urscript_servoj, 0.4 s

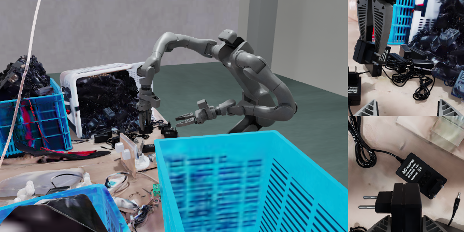R joints 58 -9 -124 -79 33 -25 65, 538 -16 135, 4 -6 -100, 83 55 0, 33. L joints 92 38 44 -143 -9 8 37, 326 -28 134, 89 -34 -29, -31 -94 15, 67. Camera 976 1688 843, -32 -88 -34, -94 34 0
servoj([1.0165, -0.1556, -2.1611, -1.3779, 0.5718, -0.4296, 1.1296]) # right
rq_move(184) # right
servoj([1.5992, 0.6545, 0.7741, -2.4935, -0.1624, 0.1438, 0.6381]) # left
rq_move(112) # left

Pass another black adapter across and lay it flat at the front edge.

servoj([0.9994, -0.1906, -2.1276, -1.2819, 0.7872, -0.5283, 1.1472]) # right
rq_move(255) # right
servoj([1.6327, 0.7111, 0.7149, -2.4269, -0.2132, -0.0701, 0.6003]) # left
rq_move(103) # left
